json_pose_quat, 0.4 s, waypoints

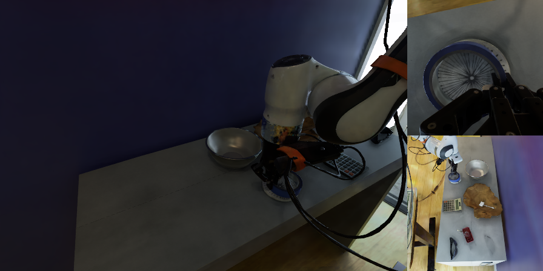R 406 404 34, -2 -7 -100, 27 96 -7, 11. Camera 162 782 458, 72 -44 -53, -53 -85 -1
{"arm": {"position": [0.406, 0.404, 0.034], "rotation": [0.006, -0.139, -0.990, 0.035], "gripper": 0.011}}

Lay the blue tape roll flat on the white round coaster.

{"arm": {"position": [0.412, 0.409, 0.030], "rotation": [0.005, -0.139, -0.990, 0.028], "gripper": 0.000}}
